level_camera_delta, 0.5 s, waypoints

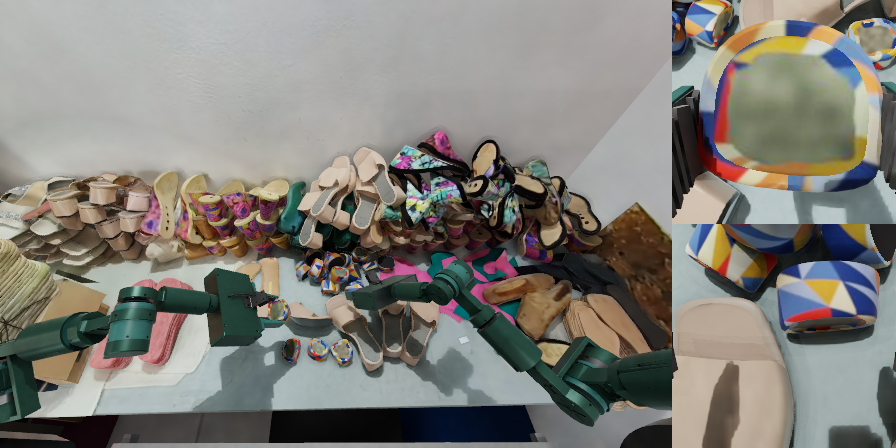R 74 749 367, -45 80 40, 85 25 46, 80. L -148 647 264, 58 78 23, 36 1 -93, 58. Base. Camera 836, 0 77 64, 100 0 0

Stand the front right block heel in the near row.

R509505519507499491500 L500500500500500500495 B500500500
